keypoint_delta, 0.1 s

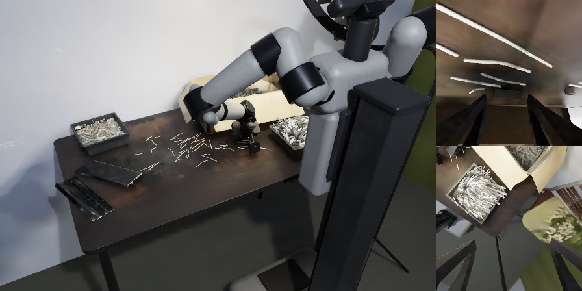R 416 366 1193, -15 95 27, 36 -20 91, 89. L 91 794 1179, -21 83 51, -93 0 -37, 47. Camera 814, 0 58 81, 100 0 0

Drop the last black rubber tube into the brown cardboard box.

L499503504496501497504501501
